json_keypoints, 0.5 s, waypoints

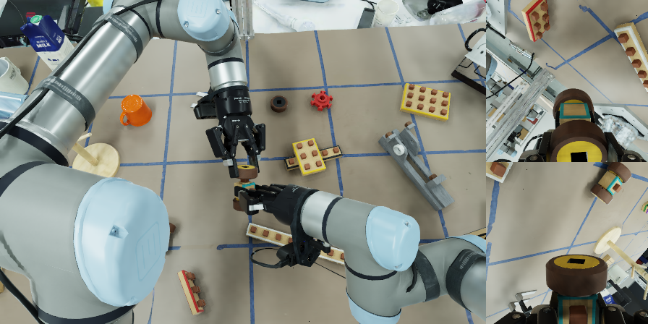R 392 2 196, 45 67 -59, -37 74 56, 32. L 426 2 215, -90 -14 -41, 37 -74 -56, 52. Camera 177 -20 802, 42 4 -91, -2 -100 -5
{"right": {"points": [337.1, -78.8, 266.0, 401.0, -17.2, 181.2, 382.0, 21.0, 210.3]}, "left": {"points": [534.6, 18.5, 264.5, 439.7, -24.4, 194.8, 413.2, 28.9, 235.3]}}

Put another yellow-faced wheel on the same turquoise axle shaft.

{"right": {"points": [338.8, -79.7, 269.0, 398.0, -6.6, 193.8, 390.3, 8.7, 205.5]}, "left": {"points": [529.2, 18.9, 263.3, 426.8, -9.0, 205.0, 415.1, 14.5, 222.9]}}
